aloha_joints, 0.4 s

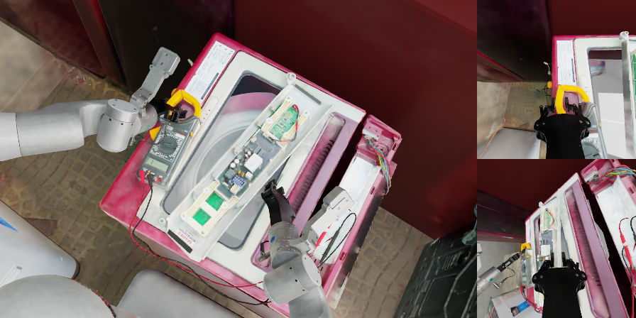R joints 15 39 -34 -120 108 14 -54, 454 -68 80, 66 42 -62, -12 -76 -64, 20. L joints -72 53 93 -101 -117 20 52, 523 244 31, 59 3 -81, 5 -100 0, 25. Camera 180 -137 1134, 26 16 -95, 49 -87 -1
[-1.265, 0.931, 1.630, -1.763, -2.049, 0.350, 0.910, 0.35, 0.253, 0.675, -0.591, -2.103, 1.886, 0.245, -0.949, 0.28]

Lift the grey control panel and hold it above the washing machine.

[-1.286, 0.944, 1.620, -1.782, -2.072, 0.371, 0.926, 0.00, 0.254, 0.670, -0.595, -2.093, 1.879, 0.245, -0.942, 0.30]
